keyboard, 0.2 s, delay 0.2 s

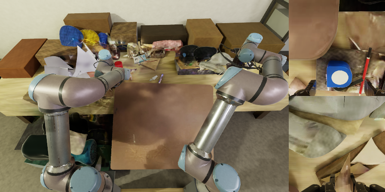R 664 776 856, 0 99 10, 100 0 5, 29. L -265 835 875, 0 95 30, -100 0 0, 88. Camera 922, -2 78 63, 100 2 0

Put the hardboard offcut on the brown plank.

R> r1 x29
